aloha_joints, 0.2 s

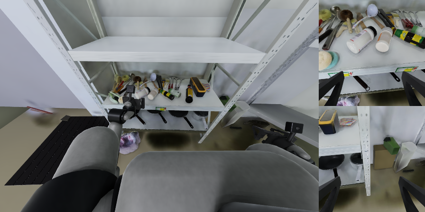R joints 44 11 70 -135 30 32 -43, 316 -520 122, 93 -18 -31, -19 -98 0, 89. L joints 21 23 9 -150 23 56 1, 523 205 158, 90 -14 -41, -15 -99 1, 89. Torso joints 600. Base. Camera 65 59 563, 70 -1 -72, -1 -100 0
[0.374, 0.399, 0.157, -2.611, 0.401, 0.979, 0.016, 0.99, 0.766, 0.184, 1.228, -2.352, 0.529, 0.551, -0.757, 0.99, 0.600, 0.000, 0.000, 0.000]

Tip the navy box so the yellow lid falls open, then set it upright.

[0.374, 0.398, 0.157, -2.611, 0.400, 0.979, 0.015, 0.99, 0.766, 0.184, 1.228, -2.352, 0.529, 0.551, -0.757, 0.99, 0.600, 0.009, 0.005, 0.003]
